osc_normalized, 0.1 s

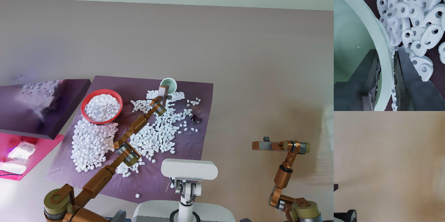R 427 -465 163, 29 -1 -96, -1 -100 0, 84. L 820 99 52, 67 -25 -70, -69 15 -71, 8. Camera 6 54 1358, 46 3 -89, 6 -100 0

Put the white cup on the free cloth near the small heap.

[0.000, 0.000, 0.000, 0.000, 0.000, 0.000, -0.99, -0.006, -0.008, 0.008, 0.000, 0.000, 0.000, 0.95]
